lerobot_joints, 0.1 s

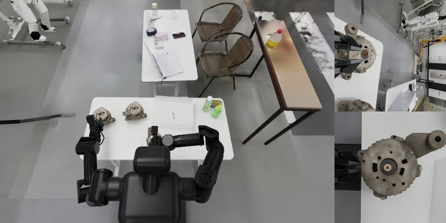R joints -70 -27 102 -115 -148 -2 -79, 307 2 127, 7 0 -100, 2 -100 0, 9. L joints 4 23 17 -117 34 53 13, 516 424 204, 86 17 -47, 19 -98 -1, 19. Camera -107 -46 1430, 49 -3 -87, -1 -100 3
{"right_j1.pos": -70.1, "right_j2.pos": -27.2, "right_j3.pos": 102.0, "right_j4.pos": -115.2, "right_j5.pos": -147.6, "right_j6.pos": -1.8, "right_j7.pos": -78.7, "right_grip.pos": 8, "left_j1.pos": 3.5, "left_j2.pos": 23.0, "left_j3.pos": 16.8, "left_j4.pos": -116.9, "left_j5.pos": 33.5, "left_j6.pos": 52.8, "left_j7.pos": 13.2, "left_grip.pos": 18}

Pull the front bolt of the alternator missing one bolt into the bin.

{"right_j1.pos": -70.3, "right_j2.pos": -27.2, "right_j3.pos": 101.9, "right_j4.pos": -115.6, "right_j5.pos": -147.9, "right_j6.pos": -2.0, "right_j7.pos": -79.4, "right_grip.pos": 0, "left_j1.pos": 3.5, "left_j2.pos": 23.0, "left_j3.pos": 16.8, "left_j4.pos": -116.9, "left_j5.pos": 33.5, "left_j6.pos": 52.8, "left_j7.pos": 13.2, "left_grip.pos": 18}
